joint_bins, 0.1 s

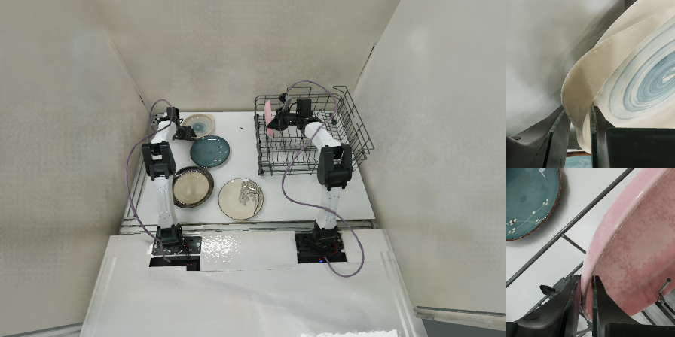R joints 7 119 98 -12 -46 -4, 525 -115 182, 48 79 -37, 73 -60 -34, 7. L joints 5 146 127 -47 7 -77, 582 303 17, 41 -8 -91, 90 -15 41, 15. Camera -182 2 952, 51 -3 -86, -3 -100 2

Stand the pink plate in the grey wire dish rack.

128 128 128 128 128 128 77 128 128 127 129 128 128 0
